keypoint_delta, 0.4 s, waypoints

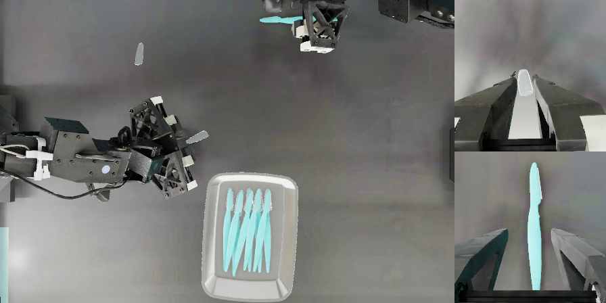R 99 826 242, -34 94 0, 1 0 100, 32. L -83 833 31, 36 92 16, -38 -1 92, 12. Camera 870, -2 100 1, 100 2 0

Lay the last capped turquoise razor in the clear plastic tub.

R501502505497498494499499503 L506495502510499489501498512
